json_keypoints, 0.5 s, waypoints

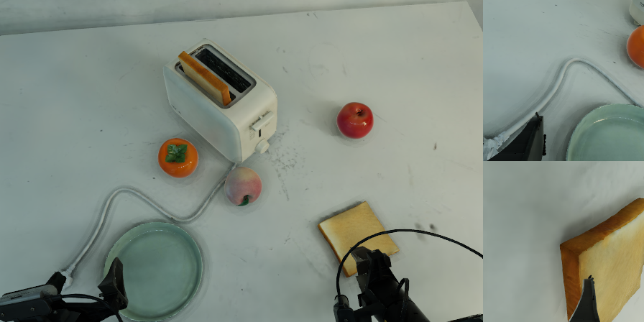R 151 -177 63, 72 8 -69, 67 18 72, 55. L 171 279 127, 88 -9 -46, 5 -96 28, 100. Camera 24 47 767, 45 -5 -89, -10 -99 0
{"right": {"points": [65.0, -187.4, 145.4, 126.4, -184.1, 35.8, 176.4, -170.9, 89.7]}, "left": {"points": [65.7, 289.8, 182.8, 174.5, 221.5, 144.1, 168.5, 336.3, 110.4]}}

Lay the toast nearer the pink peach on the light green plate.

{"right": {"points": [93.0, -148.9, 192.0, 141.1, -115.7, 81.9, 193.7, -121.8, 123.7]}, "left": {"points": [125.1, 312.6, 244.3, 232.8, 268.1, 177.9, 199.8, 381.2, 156.6]}}
